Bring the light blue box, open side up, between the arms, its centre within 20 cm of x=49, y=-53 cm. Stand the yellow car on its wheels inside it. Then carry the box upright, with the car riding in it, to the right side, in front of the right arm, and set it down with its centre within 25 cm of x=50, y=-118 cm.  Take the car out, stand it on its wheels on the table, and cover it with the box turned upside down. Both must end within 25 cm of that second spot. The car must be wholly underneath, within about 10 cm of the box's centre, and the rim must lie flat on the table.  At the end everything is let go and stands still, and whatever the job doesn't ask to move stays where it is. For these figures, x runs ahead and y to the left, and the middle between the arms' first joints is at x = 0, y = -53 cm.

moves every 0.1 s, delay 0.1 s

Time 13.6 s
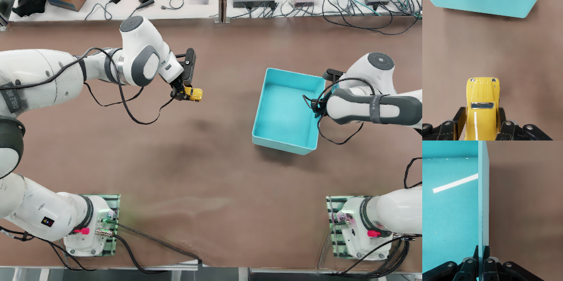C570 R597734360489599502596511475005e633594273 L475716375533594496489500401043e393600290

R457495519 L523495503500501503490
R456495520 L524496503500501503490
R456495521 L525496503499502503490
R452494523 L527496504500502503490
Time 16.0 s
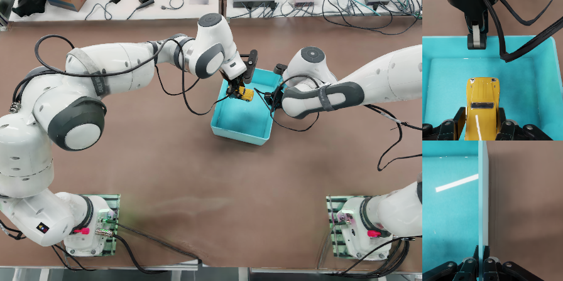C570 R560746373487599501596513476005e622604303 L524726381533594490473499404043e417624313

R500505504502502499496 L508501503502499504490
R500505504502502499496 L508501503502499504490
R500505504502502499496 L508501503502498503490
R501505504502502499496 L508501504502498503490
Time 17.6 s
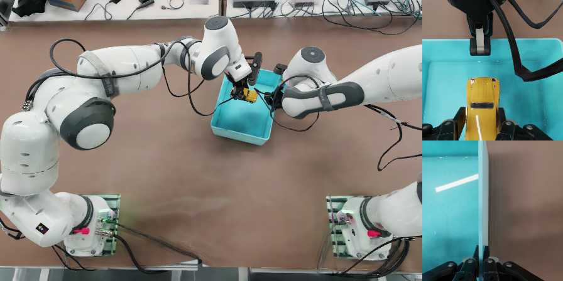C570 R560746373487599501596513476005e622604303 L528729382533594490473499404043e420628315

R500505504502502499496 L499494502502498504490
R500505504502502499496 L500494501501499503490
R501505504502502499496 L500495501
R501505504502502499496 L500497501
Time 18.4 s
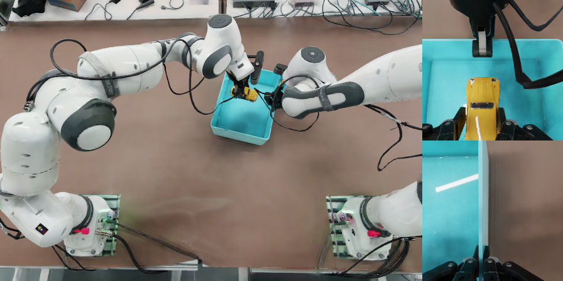C570 R560746373487599501596513476005e622604303 L528727382530595491474499403043e421628314

R500505504502502499496
R500505504502502499496
R500505504502502499496
R501505504502502499496 L499515500
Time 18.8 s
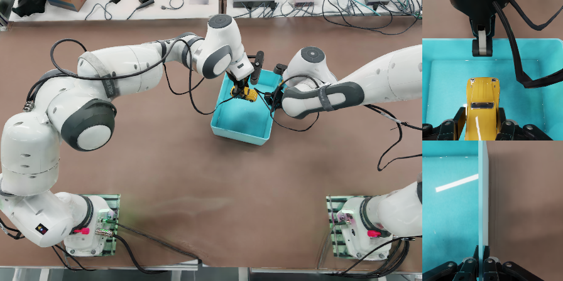C570 R560746373487599501596513476005e622604303 L528727382530595491474499403043e421629315

R501505504502501499496 L500529500
R500505504502501499496 L500548501501499500490
R500505504502501499496 L501563502
R500505504502501499496 L502567502
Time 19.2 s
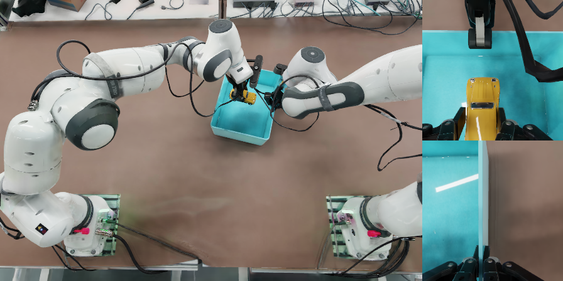C570 R560746373487599501596513476005e622604303 L527737382528595491474498403043e423633317

R501505504502501499496 L502565501501499498490
R501505504502501499496 L501548501
R500505504502501499496 L502531502
R500505504502501499496 L503517503
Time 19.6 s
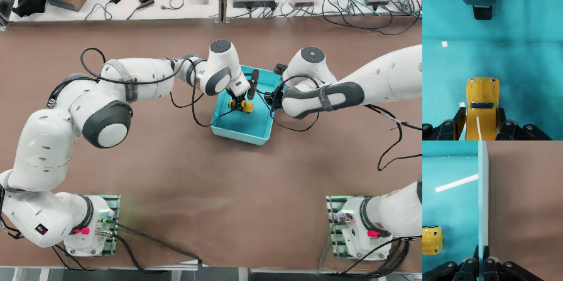C570 R560746373487599501596513476005e622604303 L527756382528595491477497403043e425640320

R501505504502501499496 L503509503502501498490
R501505504502501499496 L504504504502501498490
R501505504502501499496 L504502504502501498490
R501505504502501499496 L503503504502501498490
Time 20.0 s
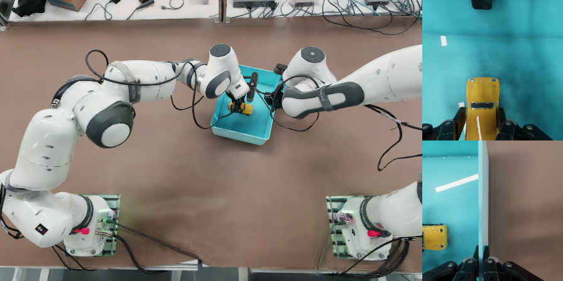C570 R560746373487599501596513476005e622604303 L527758382528595491477497403043e426642320

R500505504502501499496 L503503504502501498490
R500505504502501499496 L502503504502501498490
R501505504502501499496 L502503504502501498490
R501505504502501499496 L502503504502501498490
R501505504502501499496 L502503504502501498490
R500505504502501499496 L502503504502501498490
R501505504502501499496 L502503503
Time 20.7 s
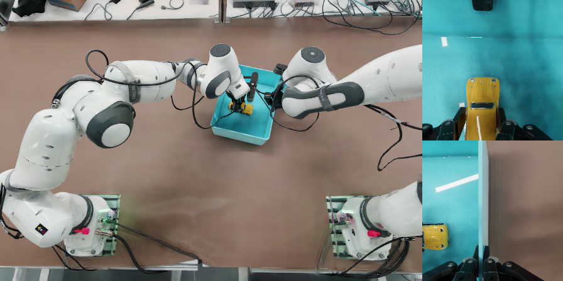C570 R560746373487599501596513476005e622604303 L528758382529595491477498403043e426642320

R501505504502501499496 L501503502
R501505504502501499496
R500505504502501499496 L500502501
R500505504502501499496 L499502501
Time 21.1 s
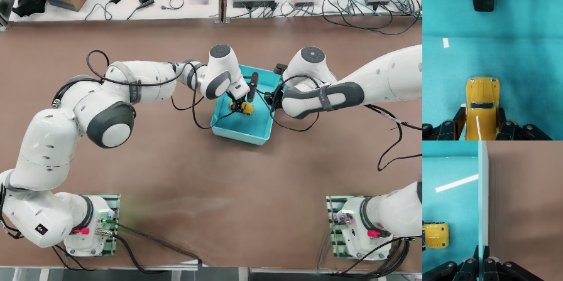C570 R560746373487599501596513476005e622604303 L528758382529595492476499403043e426642320

R501505504502501499496 L499502500
R501505504502501499496 L499502500
R501505504502501499496 L499502500
R501505504502501499496 L499502500
R501505503502501499496 L499502500
R500505503502501499496 L499502500
R501505503502501499496 L499502500
R501505503502501499496 L499502500
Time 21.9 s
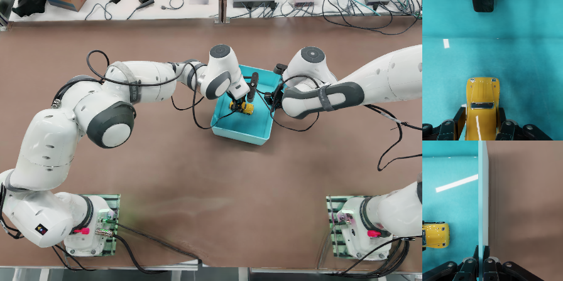C570 R560746373487599501596513476005e622604303 L528758382530595492476500403043e426642320

R501505503502501499496 L499502500
R501505503502501499496 L498502500
R501505503502501499496 L498502500
R501505503 L498502500500500500528
R501505503 L498501500500500500528
R501505503 L498501500500500500528
R501505503 L498501500500500500522
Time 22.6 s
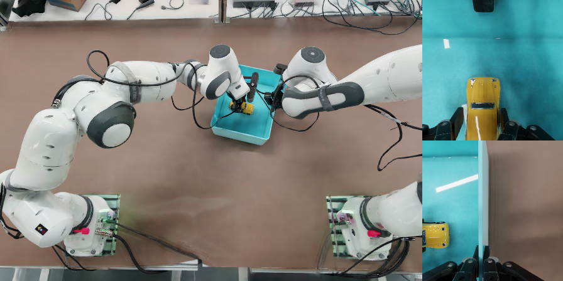C570 R560746373487599501596513476005e622604303 L528759383530595493476500403061e426642320

R501505503 L494485499499500500509
R501505503 L490468500
R501505503 L489464499
R501505503 L485453497
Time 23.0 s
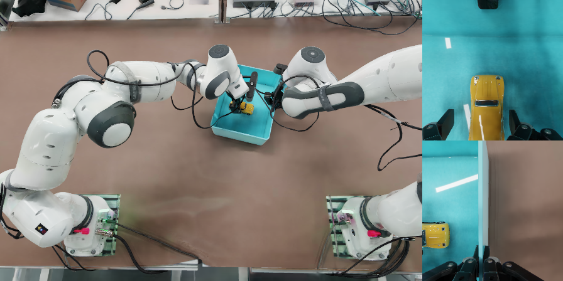C570 R560746373487599501596513476005e622604303 L528756386531595494476502403070e425641320

R501505503 L481448493
R501505503 L478446489497501502500
R501505503 L475443488497501502500
R501505503 L473443487497501502500
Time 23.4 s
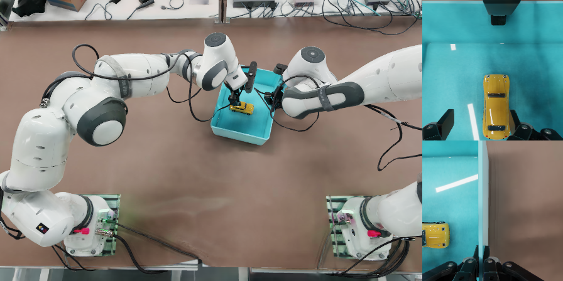C570 R560746373487599501596513476005e622604303 L525744388532595496477503403070e422635319

R501505503 L473444486496501502500
R502494504 L467440487496501502500
R503483504503501500496 L462436489496501502500
R506475504503501500496 L458440490496501502500
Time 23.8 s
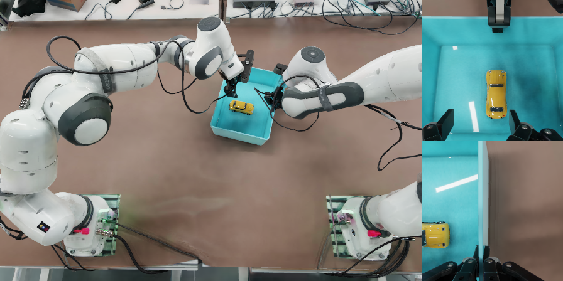C570 R560746373487599501596513476005e622604302 L519729390531595496476503403070e416626316

R510468504503501501496 L456445489496501501500
R513462504503501501496 L457452488496500501500
R519461502 L457459487495500500500
R523462499 L457463487495500500500
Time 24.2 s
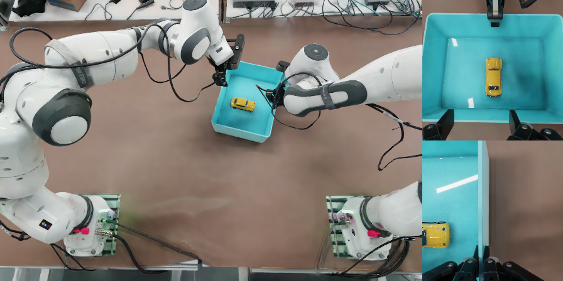C570 R562742376486599503596514474005e623602300 L508715393530595496476504403070e409618313

R525464496 L457465487495501500500
R530468496 L456464488496501500500
R535472496 L456463487496501500500
R537474497 L457463487496500500500
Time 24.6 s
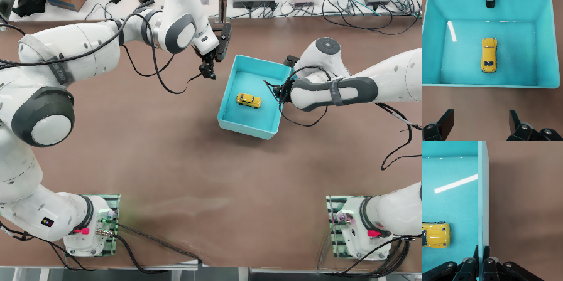C570 R569738377486599503596514474005e626600296 L497707396530595496476503403070e403613310

R543477498 L469472484496500500500
R546479499500498499496 L480481481496500500500
R547480499 L491489479496501500500
R548481499500497500496 L496493478495501499500
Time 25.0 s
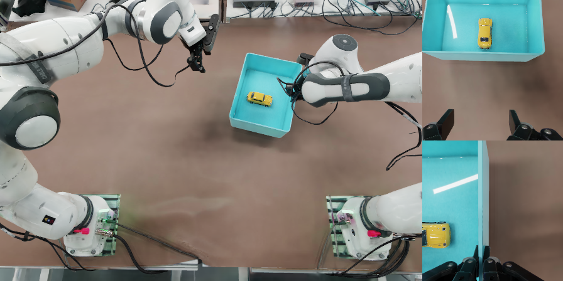C570 R582737378487599503596513475005e629598293 L490701398529596496476503403070e400610307

R548481499501496500496 L497494480495501499500
R548481498501496500496 L497493481496501499500
R548481498501496500496 L497492482496501499500
R547482498500496500496 L497492482496500499500
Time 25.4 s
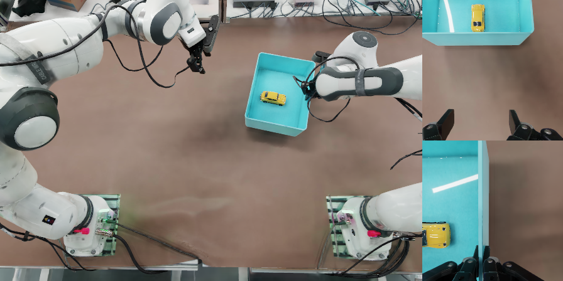C570 R597737380488599503597513478005e632598291 L490702397529596496476503403070e399609307

R547482498500496501496 L497492482496500499500
R546482498500496501496 L497492482496500499500
R546482498500496501496 L497492483496500499500
R546482498500496501496 L497491483496500499500
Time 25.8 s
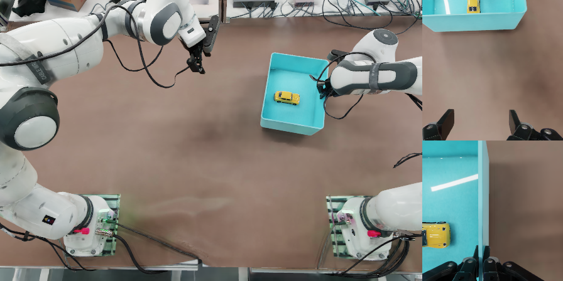C570 R613737382488599502597512481005e635597291 L490702397529595495476503403070e399609307

R545482498500496501496 L497491483496500499500
R544482498500496501496 L497491483496500499500
R544482499500496501496 L497491483496500499500
R543481499500496501496 L497491483496500499500
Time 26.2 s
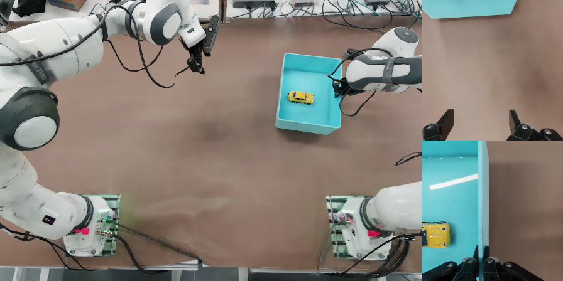C570 R628738383489599502598511484005e637597291 L490702396530595495476502403070e399609307

R543481501500495501496 L496492485
R543481502500495501496 L496494488
R543487503500495502496 L497496493
R542493504500496502496 L498499497
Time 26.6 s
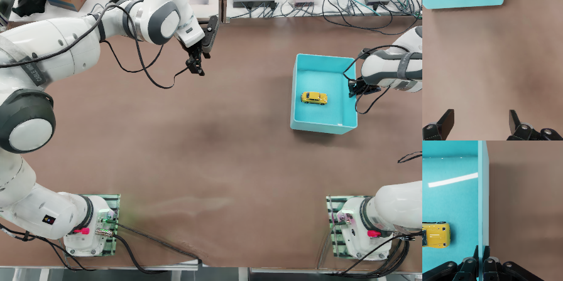C570 R643737384489599502599511488005e640597291 L489699393530595492476500403070e398608305

R538499505499496502496
R525499505499497502496 L501502501
R514505506499498502496 L501502501
R505508507 L501502501
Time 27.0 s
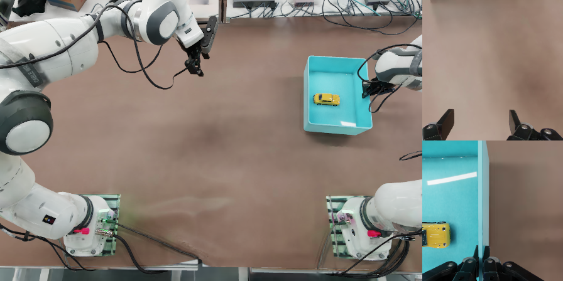C570 R654740384490599502599510490005e643598294 L489699392530595492476500403070e398607304

R502509507 L501502502
R502508507 L501502502
R502506507 L501501502
R502502507 L502501502
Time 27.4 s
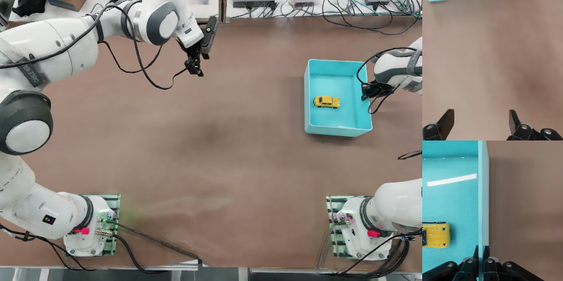C570 R655745384489599500599511490005e643600298 L489699392530595492476500403070e398607304

R502501507 L502501502
R502502507 L502501502
R503503507 L502501502
R503504506 L502501502
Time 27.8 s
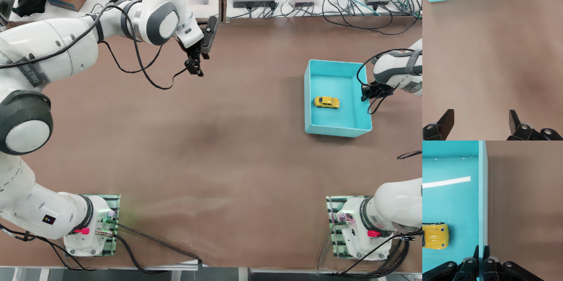C570 R656746384489599501599511490005e644601299 L489699392530595492476500403070e398607304

R503504506 L502501502
R503504506 L502501502
R503504506 L502501502
R503504506 L502501502
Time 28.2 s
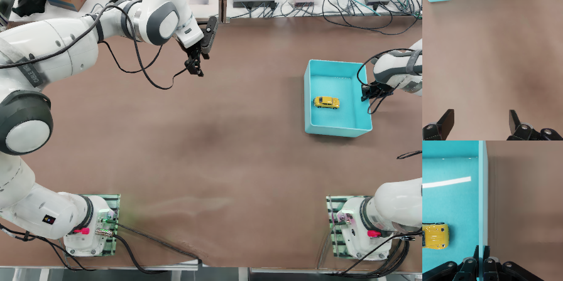C570 R656746384488599501599512490005e644601299 L489699392530595492476500403070e398607304

R503504506 L501501502
R503504506 L501501502
R503504506 L501501502
R503504506 L502501502
R503504506 L502501502
R503504506 L502501502
R503504506 L502501502
R503504506 L502501502
R503504506 L502501502
R503504506500499500540 L502501502
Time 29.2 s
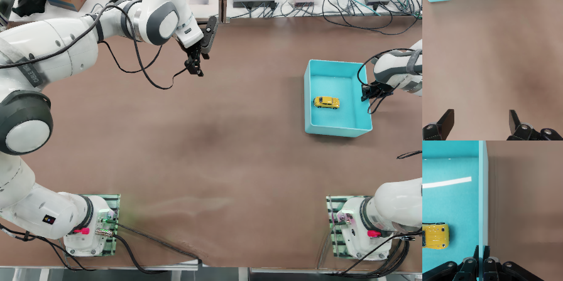C570 R656746384488599501599512491005e644601299 L489699392530595492476500403070e398607304

R503504506500499500540 L502501502
R503503506500499500540 L502501502
R501503503500499501540 L502500502
R501486500499499501540 L502499502
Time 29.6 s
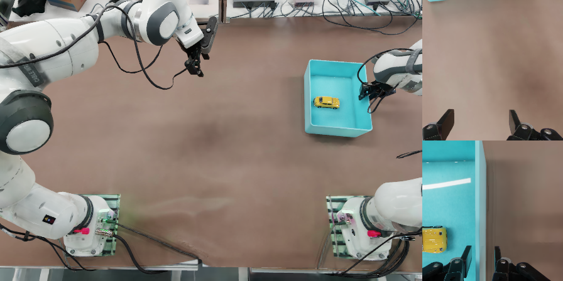C570 R657747386489599502599511491044e644601300 L489700392530595492476499403070e398608305

R501471499499499501540 L501499502
R499451498498504501528
R496435493497509501515
R489441490495519501500
